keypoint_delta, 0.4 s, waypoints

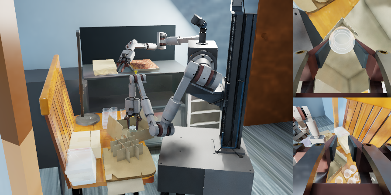R -177 483 1864, -28 42 -86, -95 -2 30, 23. L -86 803 1650, 1 100 -1, -96 1 27, 46. Camera 897, 0 34 94, 100 0 0

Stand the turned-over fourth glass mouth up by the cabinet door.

R499497500504502499495501502 L503416513544500488455501513
